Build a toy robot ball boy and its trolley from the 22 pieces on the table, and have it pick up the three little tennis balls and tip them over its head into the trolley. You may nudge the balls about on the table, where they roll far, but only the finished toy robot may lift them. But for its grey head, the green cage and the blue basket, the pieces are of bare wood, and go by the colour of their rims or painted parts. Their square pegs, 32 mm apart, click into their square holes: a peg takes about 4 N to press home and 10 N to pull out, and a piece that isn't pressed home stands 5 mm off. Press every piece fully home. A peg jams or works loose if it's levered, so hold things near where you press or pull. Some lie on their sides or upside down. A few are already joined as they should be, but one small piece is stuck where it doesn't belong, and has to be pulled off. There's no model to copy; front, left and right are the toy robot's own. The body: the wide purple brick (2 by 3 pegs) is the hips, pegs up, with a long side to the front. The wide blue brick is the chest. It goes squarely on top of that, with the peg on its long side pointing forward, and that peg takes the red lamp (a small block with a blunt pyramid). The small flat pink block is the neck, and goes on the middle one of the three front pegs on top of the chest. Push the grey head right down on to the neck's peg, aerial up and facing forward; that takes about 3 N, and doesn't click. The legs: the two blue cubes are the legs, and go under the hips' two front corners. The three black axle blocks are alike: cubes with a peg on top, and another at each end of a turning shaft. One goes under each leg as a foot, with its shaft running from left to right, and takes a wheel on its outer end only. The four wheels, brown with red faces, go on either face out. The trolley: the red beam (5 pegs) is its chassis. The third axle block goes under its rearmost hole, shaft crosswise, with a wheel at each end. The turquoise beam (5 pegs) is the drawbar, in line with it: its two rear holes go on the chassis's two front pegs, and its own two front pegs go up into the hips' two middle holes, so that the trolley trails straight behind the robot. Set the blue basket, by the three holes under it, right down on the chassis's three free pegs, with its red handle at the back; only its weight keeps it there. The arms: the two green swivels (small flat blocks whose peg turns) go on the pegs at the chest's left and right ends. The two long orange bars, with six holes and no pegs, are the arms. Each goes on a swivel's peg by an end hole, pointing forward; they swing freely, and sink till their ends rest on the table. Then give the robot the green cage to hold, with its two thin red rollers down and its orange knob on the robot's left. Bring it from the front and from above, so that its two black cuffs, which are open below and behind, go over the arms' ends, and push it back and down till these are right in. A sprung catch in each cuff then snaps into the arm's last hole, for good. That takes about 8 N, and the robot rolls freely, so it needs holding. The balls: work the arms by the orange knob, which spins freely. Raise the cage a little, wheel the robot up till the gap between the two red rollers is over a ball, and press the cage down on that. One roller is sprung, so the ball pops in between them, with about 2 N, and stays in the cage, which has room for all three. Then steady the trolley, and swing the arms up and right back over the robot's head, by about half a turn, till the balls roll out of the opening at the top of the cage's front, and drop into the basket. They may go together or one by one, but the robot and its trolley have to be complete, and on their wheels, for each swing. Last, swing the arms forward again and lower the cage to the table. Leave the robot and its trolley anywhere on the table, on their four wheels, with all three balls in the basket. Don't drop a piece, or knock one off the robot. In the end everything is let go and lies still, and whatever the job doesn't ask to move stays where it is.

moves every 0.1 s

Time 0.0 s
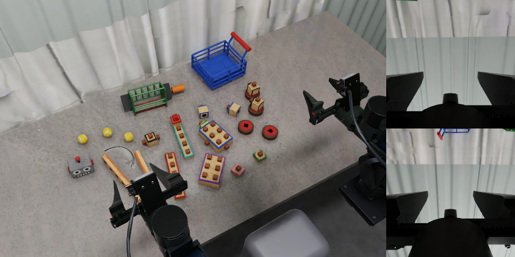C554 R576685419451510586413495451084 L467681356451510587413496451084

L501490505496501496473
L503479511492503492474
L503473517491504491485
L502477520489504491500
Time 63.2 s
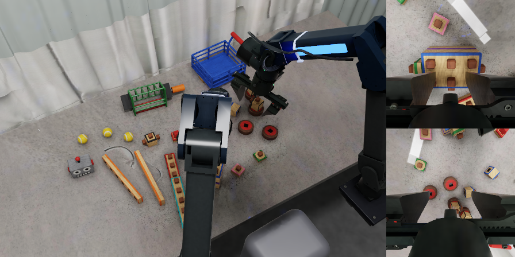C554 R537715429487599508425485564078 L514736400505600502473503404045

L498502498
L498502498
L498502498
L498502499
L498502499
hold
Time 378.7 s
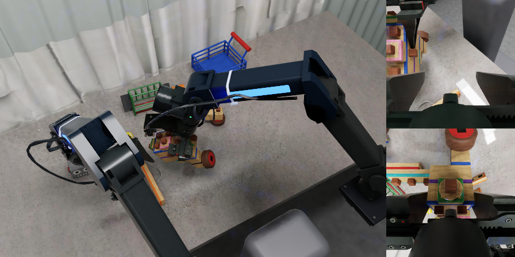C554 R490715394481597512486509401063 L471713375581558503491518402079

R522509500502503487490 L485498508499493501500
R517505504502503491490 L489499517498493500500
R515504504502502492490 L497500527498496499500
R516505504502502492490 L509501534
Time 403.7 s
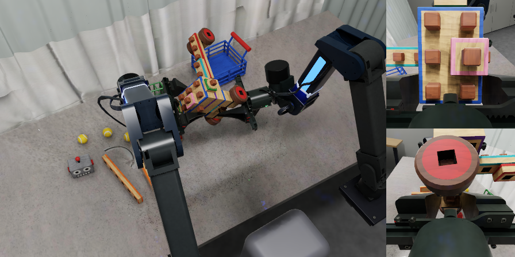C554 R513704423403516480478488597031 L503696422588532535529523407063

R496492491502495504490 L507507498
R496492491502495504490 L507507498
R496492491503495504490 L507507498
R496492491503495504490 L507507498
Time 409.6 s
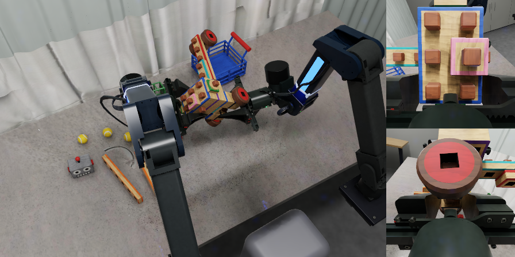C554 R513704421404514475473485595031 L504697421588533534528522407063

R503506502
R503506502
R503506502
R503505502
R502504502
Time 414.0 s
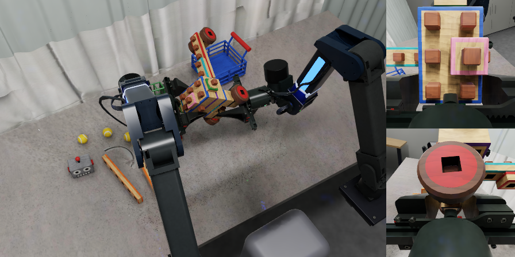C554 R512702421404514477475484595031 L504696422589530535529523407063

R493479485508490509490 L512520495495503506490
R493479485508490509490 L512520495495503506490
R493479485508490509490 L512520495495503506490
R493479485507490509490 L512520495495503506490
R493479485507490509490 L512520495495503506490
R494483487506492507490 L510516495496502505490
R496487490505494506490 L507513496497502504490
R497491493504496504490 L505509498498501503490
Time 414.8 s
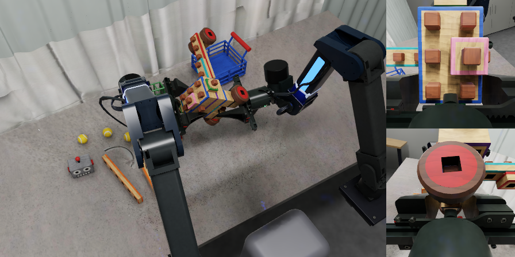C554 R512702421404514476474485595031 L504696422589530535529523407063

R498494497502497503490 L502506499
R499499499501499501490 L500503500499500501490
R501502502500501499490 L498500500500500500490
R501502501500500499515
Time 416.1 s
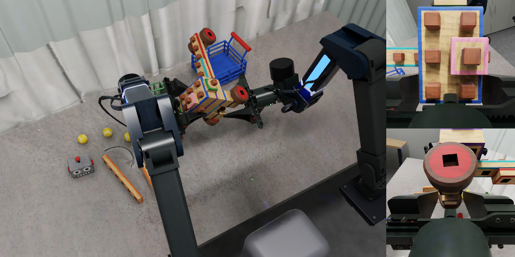C554 R518702423404514477475485596045 L504697422589530535529523407063

R534491510503500500500
R529486510503500499534 L498497499500500502490
R524483511504501498534 L496494498499499503490
R519480510504501498520 L488484493496499508490
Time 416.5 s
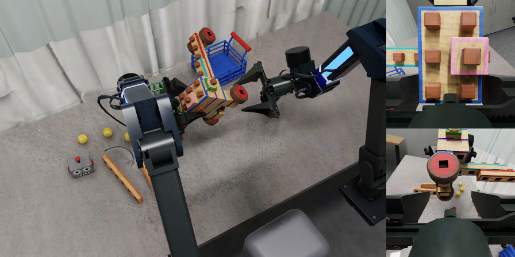C554 R528695428403516480477481595078 L503695421588532535529522407063

R517480509504501498500 L482474488494499513490
R515478508503501499500 L480470481493500515490
R514477507502500499500 L483472477492501515490
R511481503502500499500 L490485475489502517490
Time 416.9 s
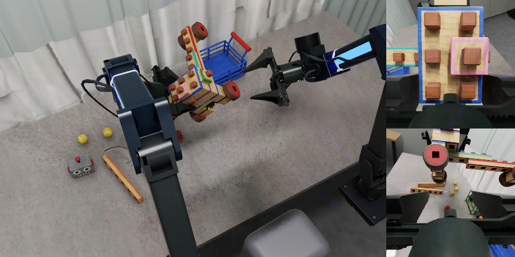C554 R534687432403519482478477595079 L496683416582548532526521406063

R508486499502499499500 L494495476488503518490
R500500493502499499500 L499509482488503520490
R494511490503499499500 L502517486489502521490
R489520486504500499500 L502521490490500523490
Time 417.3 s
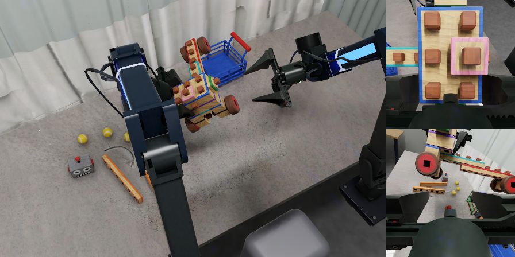C554 R534688428404521481476475594079 L498685411570568522518513403063

R487523485505501499500 L499522493492499524490
R487521484505501500500 L494520496493498525490
R487518485505501500500 L492519497494496525490
R483513487504501501500 L490516497495495525490
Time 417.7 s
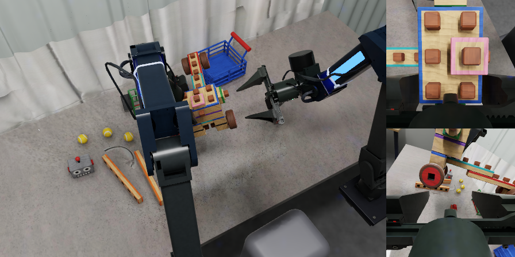C554 R529697420404522482475471593079 L499692409551584517516510402063

R480511489503502501500 L488514499497494526490
R484505494502502501500 L486510501499493527490
R490501499 L484508503500492527490
R496499502 L482504504502491527490
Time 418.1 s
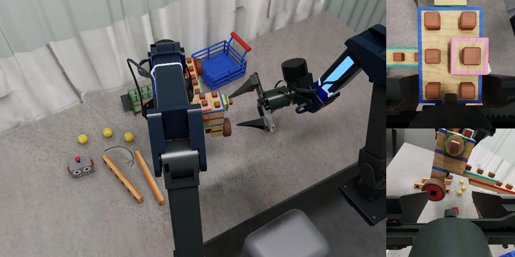C554 R524699417404522483477469592079 L499695409528595517518512402063

R498500502 L480502505503491528490
L481500506504490528490
L482500508506489528490
L486503507507489528490
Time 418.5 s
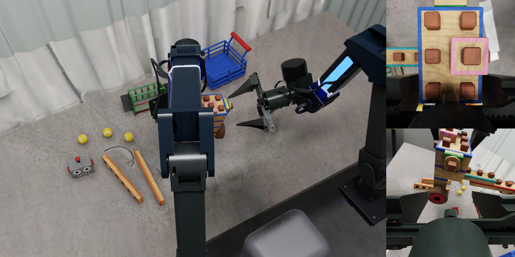C554 R524699418404522483477470592079 L499697410504598521520520404063

L488505507508490527490
L487503507507491523490
L485499507507492520490
L483498507508492519490
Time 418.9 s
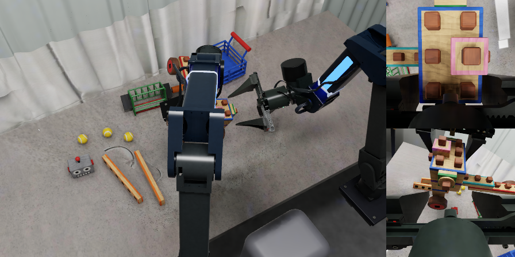C554 R523699418404522483477469592079 L501701411489596524521526406063

L484498505507493519490
L486497506507493518490
L486495507508493519490
L484495506508493518490
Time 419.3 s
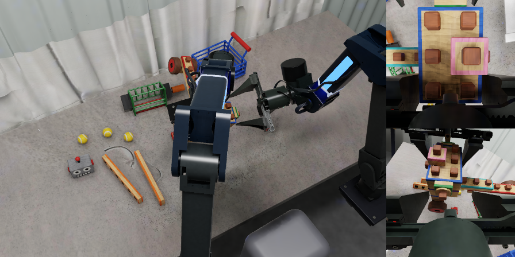C554 R523699418404522484477469592079 L504703411481594527520530407063

L481494505507493516490
L479492506506494514490
L478491506506494514490
L479491506505494513490
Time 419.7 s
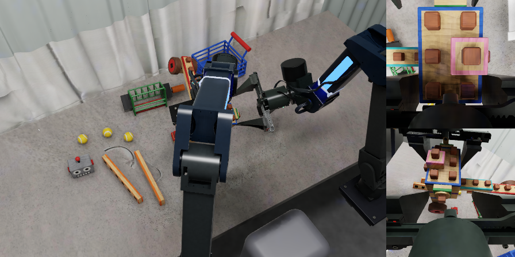C554 R523699418404522484477469592079 L503703411478594528521532408063

L479491505505494513490
L481491505504496512490
L484492504504497510490
L487494503502498508490
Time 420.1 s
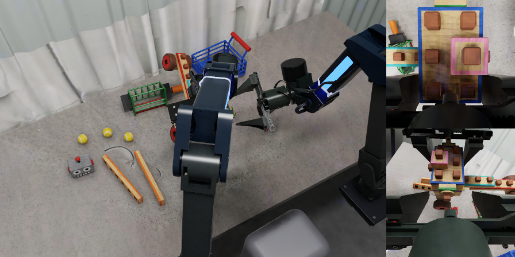C554 R523699418404522484477469592079 L501702412472591530521536409063

L490495501502498507490
L493496500501498505490
L496498500501499503490
L498499500
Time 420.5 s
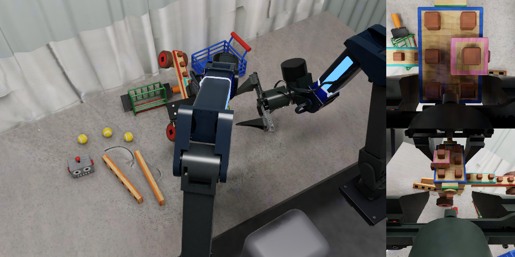C554 R523699418404522484477469592079 L499701412468590530521538410063

hold
hold
hold
hold
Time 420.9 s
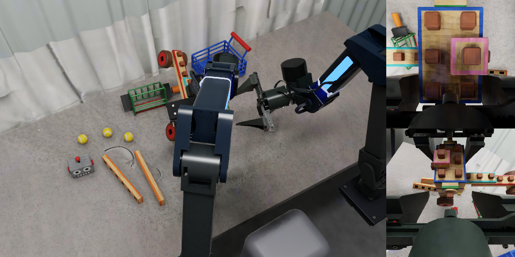C554 R523699418404522484477469592079 L499701412467589530521538410063

hold
R493502498
R486505497
R481505497
R480504498
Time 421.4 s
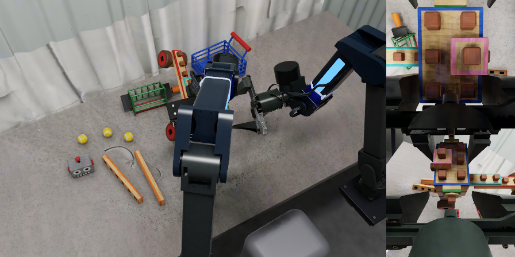C554 R518701416404522483477469592079 L499701412467589530521538410063

R480503498
R482504498
R488503499
R490502499
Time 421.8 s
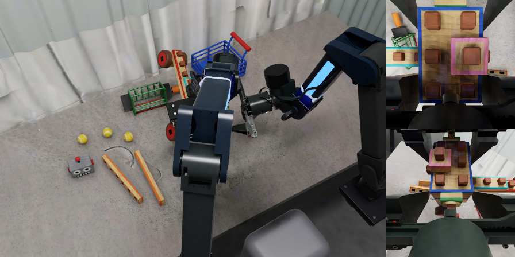C554 R512702415404522483477469592079 L499701412467589530521538410063

R490502499
R491502499
R492502500
R494502499
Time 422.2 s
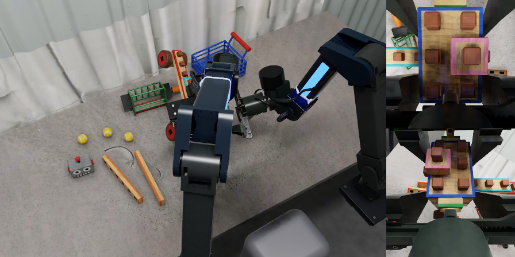C554 R508703415404522483477469592079 L499701412467589530521538410063

R494502499
R493502499
R494502499
R497501500
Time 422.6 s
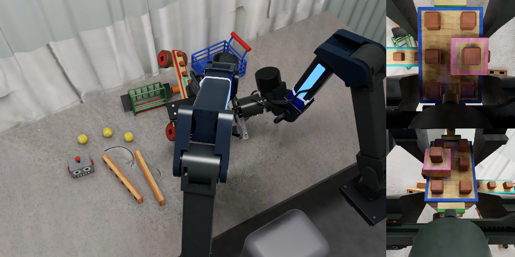C554 R506703414404522483477469592079 L499701412467589530521538410063

hold
R500500500500500500460
R501501500500500500460
R501501500500500500460
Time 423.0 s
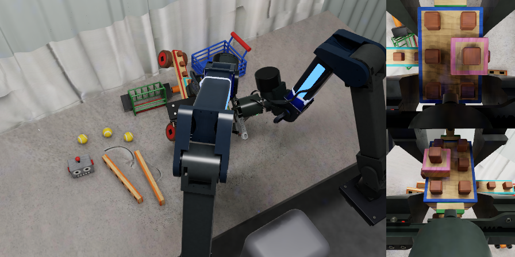C554 R506703415404522484477469592063 L499701412467589530521538410063

R500501500500500500460
R500501500500500500460
R501501500500500500460
hold
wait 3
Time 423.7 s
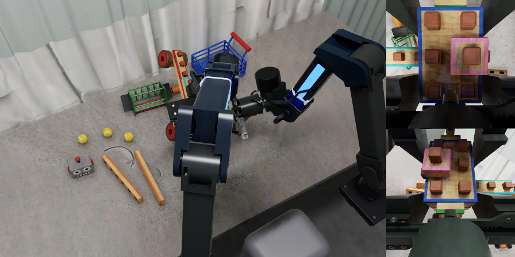C554 R506703415404522484477469592063 L499701412467589530521538410063

L500500500499500500516
L500500500499500500515
L500500500499500500513
R497492498502498503490 L500505497
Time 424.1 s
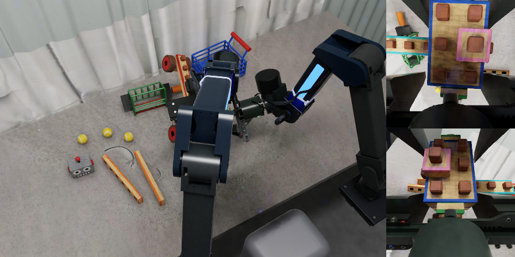C554 R507707416404526486479474594063 L498700413466589532521540411077

R496488497504497504490 L501505496
R496488498504497504490 L501505496
R497489498503498504490 L501505497
R498493499502499503490 L501504497
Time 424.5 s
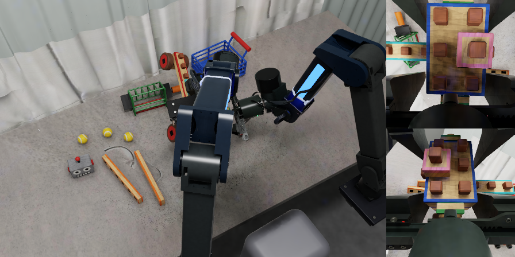C554 R506705414404523484477470593063 L498700413466589531521539411077

R499496501 L501503497
R500499502 L501501498
R500500502 L502499497
R504500504500501499490 L507486494
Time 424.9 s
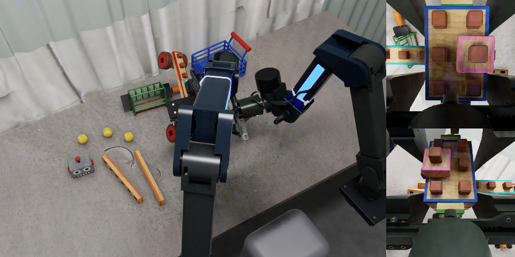C554 R506704414404522483477470592063 L498700412466589530521539410077

R508500506501501498490 L512474491
R521499511501500497490 L514470492499501498500
R531498512501499497490 L512475494498500497500
R531498511501498497490 L509483494497500497500
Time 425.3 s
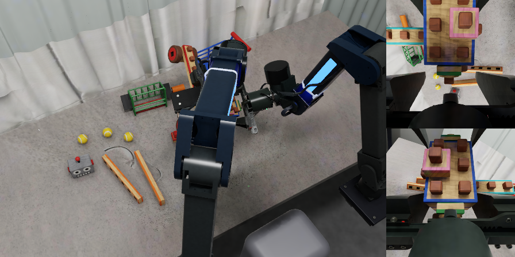C554 R514702420404525485478469592063 L502690411468590530522538410077

R531497506500498498490 L506493500495501495500
R534495502499497498490 L503502506493502492500
R532494501499496499490 L500506508492502492500
R532492499499497501490 L497513511492503490500
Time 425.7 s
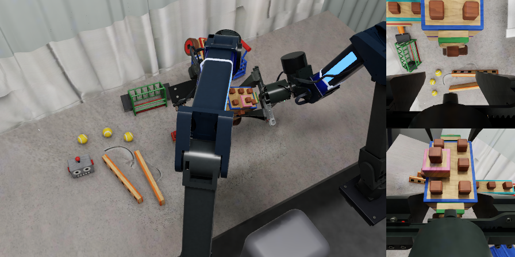C554 R526699424405527486478468592063 L503690414477594524524529407077

R534489495497497502490 L495519515491504487500
R529489494497497503490 L494518514492503488500
R519492492497497503490 L493520514493504487470
R513495490497496502490 L492524516494504485470
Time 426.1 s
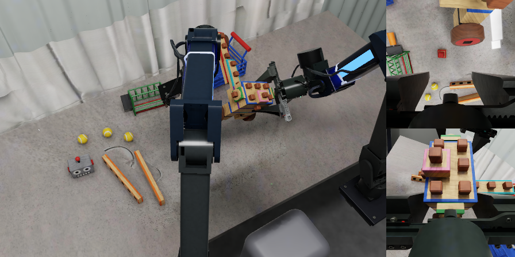C554 R536696424404525487479467592063 L499697421494598516525517405058

R509495491497496502490 L492521512495503488482
R505496492497497503490 L492522510496503488500
R501497492497497503490 L493525512497503486500
R500497493496496503490 L490527512497502487500
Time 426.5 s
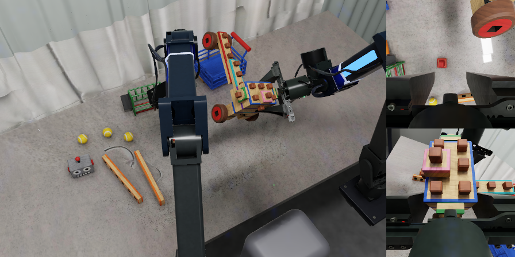C554 R538695424404525487479467592063 L494707426510599512526509404048

R500497493496496502490 L489529510498502488500
R500497493496497502490 L492529510500503487500
R500499494497498501490 L490532511501502487500
R500499496 L487534510502501487500
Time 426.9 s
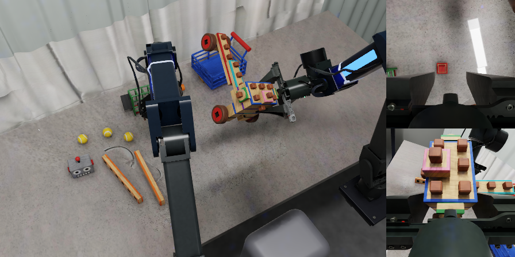C554 R538695423404524485478469592063 L489719429525596510526503403048

R500499498 L487533509502501487500
L487532509503501487500
L488533507503501487500
L489533506504501487500
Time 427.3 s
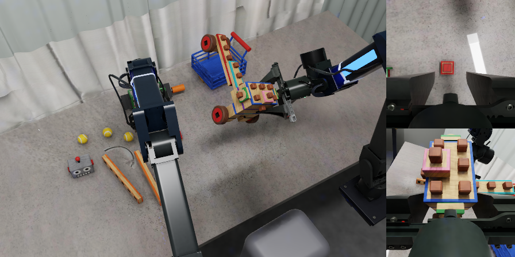C554 R538695423404523484477470593063 L482732432539591513527502404048

L492527504504501489500
L497527504504501492500
L502529505504500493500
R487498502 L504520504503500495500
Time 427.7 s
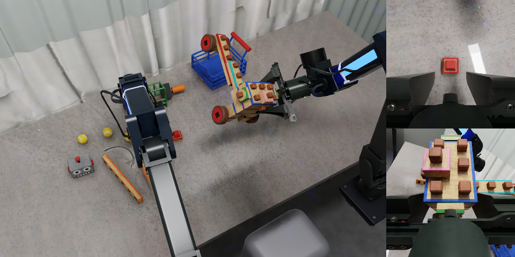C554 R537694423404523484477470593063 L480743432548586516527503404048

R476497503 L503508502
R473497506 L502500502
R484500507500502498490 L502499501
R489501509500504498490 L502499501
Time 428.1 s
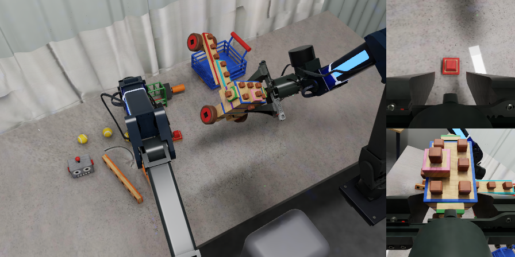C554 R529692422404522480474470592063 L480744433549586517527504404048

R488501508500505498490
R487501507500504498490
R488500507501504499490
R491501508501504499490
